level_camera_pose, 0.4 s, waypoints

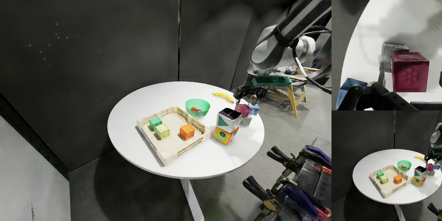R 413 353 544, -1 100 -1, -100 0 5, 80. Camera 476, -2 57 82, 100 4 0
R603588386499600499400500505080

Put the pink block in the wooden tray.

R603595388500600500400500504080
